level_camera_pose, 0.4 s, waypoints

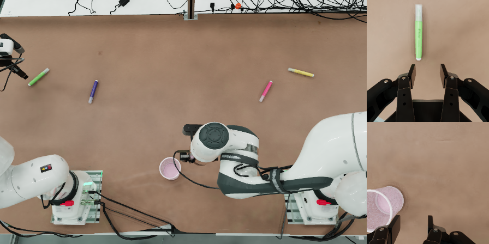R 37 861 137, -10 100 0, 100 10 0, 40. L -810 933 575, -1 100 -2, 80 0 -60, 45. Camera 1044, -1 95 33, 100 1 0
R509715284490600500600510500040 L298733394499600498580500440045

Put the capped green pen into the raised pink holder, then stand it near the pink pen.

R497719276490599500599510499040 L291737396500600500578500437045
